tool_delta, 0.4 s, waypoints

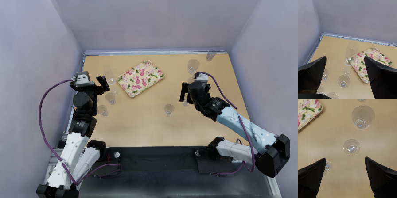R 213 755 443, 0 56 83, 100 6 -4, 83. L -267 627 454, -13 -4 99, 98 -12 12, 83. Camera 948, -1 88 48, 100 1 0

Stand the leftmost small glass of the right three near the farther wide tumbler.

R416405467511498487500 L500500500
